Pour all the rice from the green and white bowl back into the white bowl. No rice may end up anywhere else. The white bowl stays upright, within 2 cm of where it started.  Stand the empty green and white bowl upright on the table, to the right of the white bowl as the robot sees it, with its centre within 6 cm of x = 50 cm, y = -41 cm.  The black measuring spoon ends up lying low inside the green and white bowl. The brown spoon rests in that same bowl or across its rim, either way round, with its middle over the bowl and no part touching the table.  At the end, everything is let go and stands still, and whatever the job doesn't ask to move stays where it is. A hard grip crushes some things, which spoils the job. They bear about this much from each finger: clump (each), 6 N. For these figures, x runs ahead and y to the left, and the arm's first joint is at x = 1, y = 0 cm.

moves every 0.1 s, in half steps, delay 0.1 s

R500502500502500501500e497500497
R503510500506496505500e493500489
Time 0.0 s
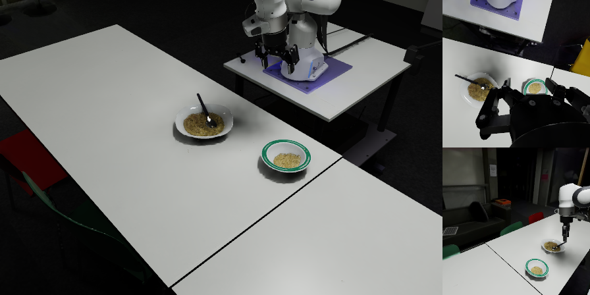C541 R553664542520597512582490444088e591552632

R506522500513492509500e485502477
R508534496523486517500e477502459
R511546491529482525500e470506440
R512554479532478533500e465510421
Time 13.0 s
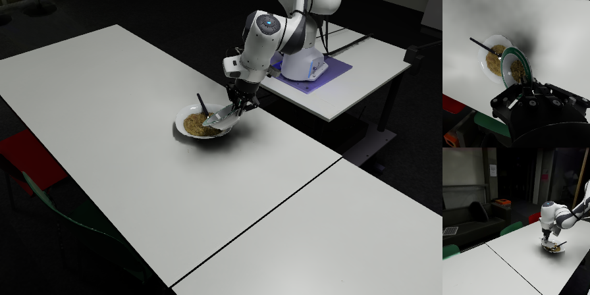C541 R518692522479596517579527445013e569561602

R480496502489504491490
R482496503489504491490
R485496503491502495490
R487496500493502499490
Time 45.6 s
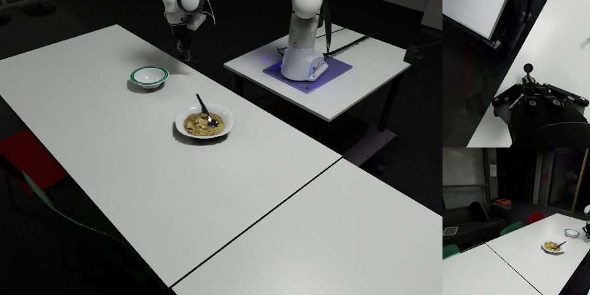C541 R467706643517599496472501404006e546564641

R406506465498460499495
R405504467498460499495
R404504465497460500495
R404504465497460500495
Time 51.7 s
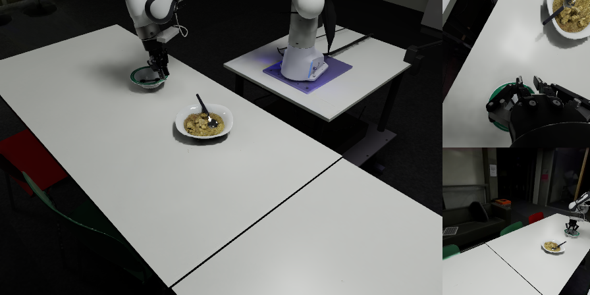C541 R449708609527595484465494407035e529578635

R589488455498560493500
R590488456498560493500
R589488457499560492500
R590490459501560493500
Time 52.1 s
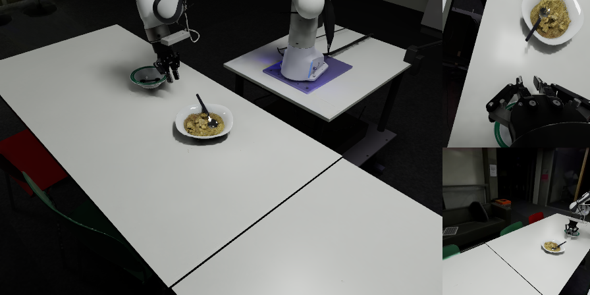C541 R459708601527592473441494419035e534573634

R589490460501558493500
R568490476502544494500
R564490481504540495500
R558490484504540495500
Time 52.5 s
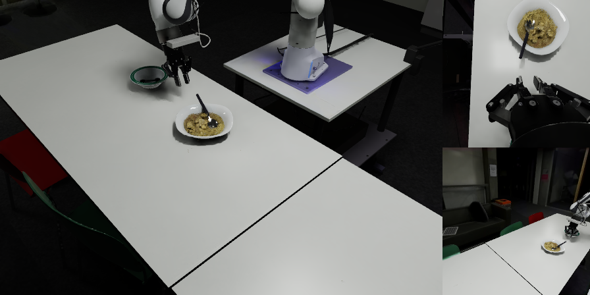C541 R468708594525590465424496435035e539569633

R557490483503540497500
R547492490504530498500
R542492494504526498500
R538492496504526498500
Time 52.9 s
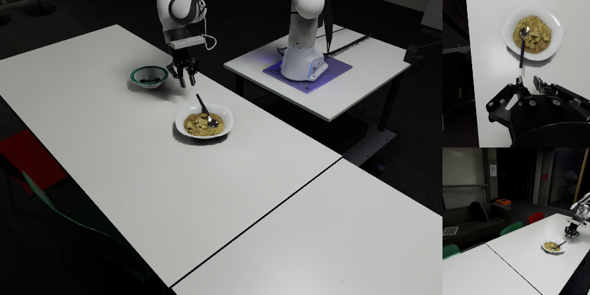C541 R473707590522589461416498446035e542566632

R535494496504526498500
R535494499504524498500
R534494500506522500500
R531494500506520500500
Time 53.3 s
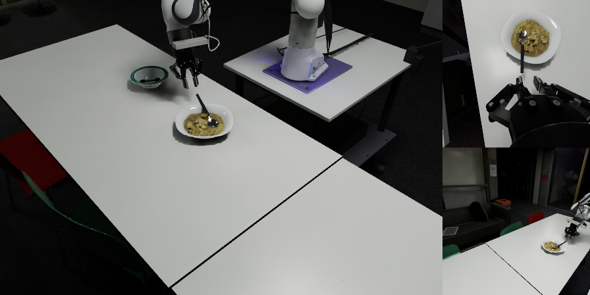C541 R476707588521588458412499453035e544565632

R533494499506520500500
R528494501504518501500
R525494505504516501500
R521494510506512502500
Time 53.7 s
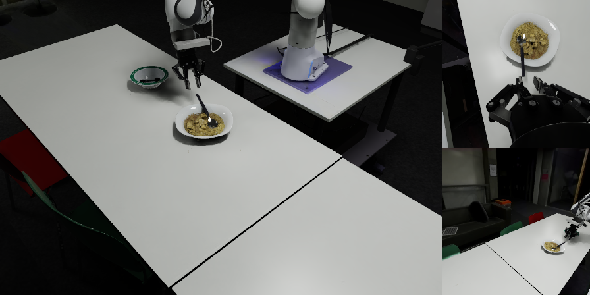C541 R479707586520588457409500458035e545564631

R517496511506510502500
R515496513506510502500
R514496512506510502500
R515496510504508501500
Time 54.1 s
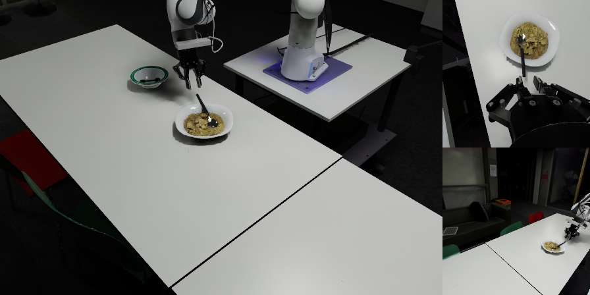C541 R479707586518588457408500460035e546564631

R510494506
R506496505
R502498501
hold
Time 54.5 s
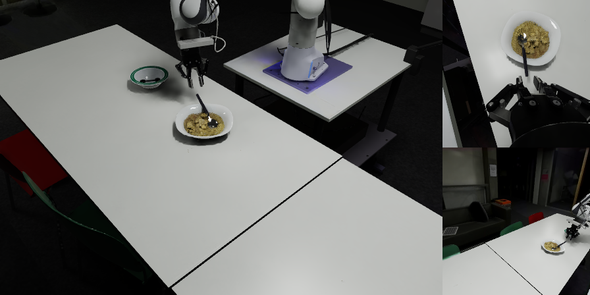C541 R481706587517589458407500463035e549562631

R496502499
R496504499
R496504499
R496504499
R496504499
R496504499
R496504499
R497504497
R497502497
R497502497
R496500499
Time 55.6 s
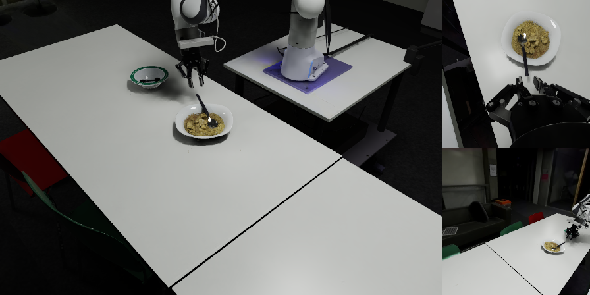C541 R481706588517589458407500463035e549562631

hold
hold
hold
hold
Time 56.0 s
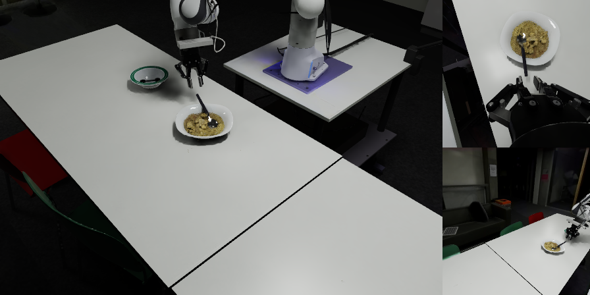C541 R481707587516589458407500463035e548562631

hold
R504504495500496500500
R506508490
R508518478500494500500
R509528468500492500500
R505526473502492501500
R504530474502494501500
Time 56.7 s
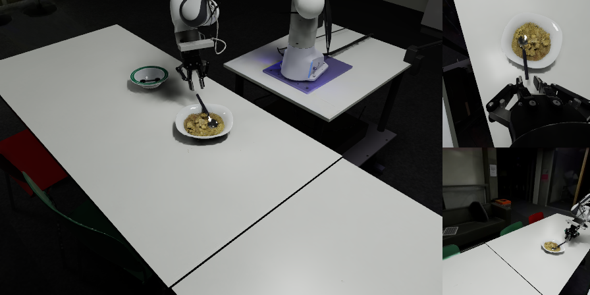C541 R482708584518589457408500461035e547563631

R501530477503494503500
R501530480
R501526483
R500524487
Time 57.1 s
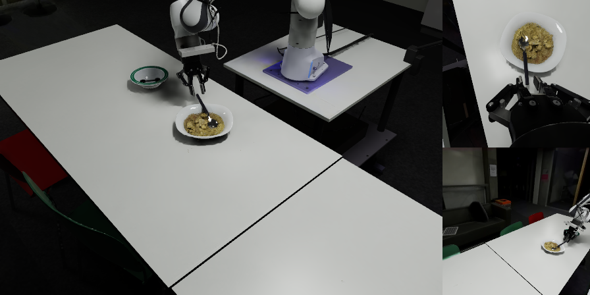C541 R483712581519589458409501459035e544565630

R499522489
R499522492
R499518492
R499518492
